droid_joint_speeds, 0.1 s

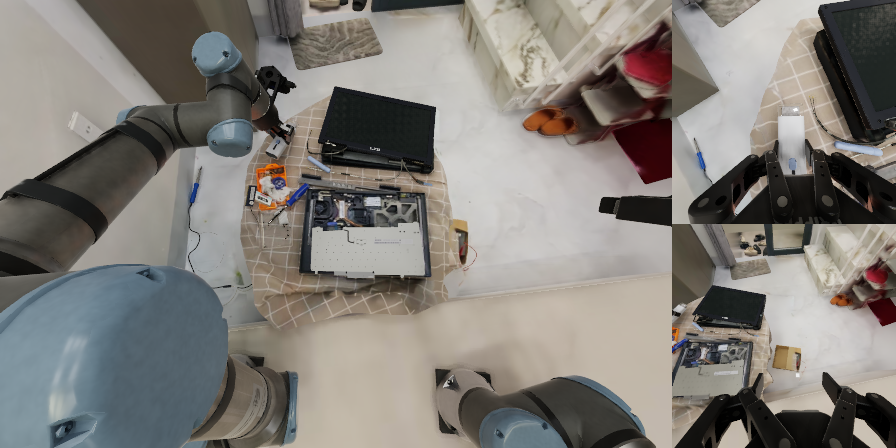R joints -72 -54 -111 -78 81 15, 374 -370 325, 48 -1 -88, 0 -100 1, 88. L joints -82 -113 -94 -51 82 30, 688 228 49, 23 -10 -97, -39 -92 0, 42. Camera 228 23 628, 32 4 -95, 5 -100 -3

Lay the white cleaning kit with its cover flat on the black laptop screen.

[0.00, 0.00, 0.00, 0.00, 0.00, 0.00, 0.00, 0.00, -0.02, 0.02, 0.00, 0.00, 0.00, 0.97]
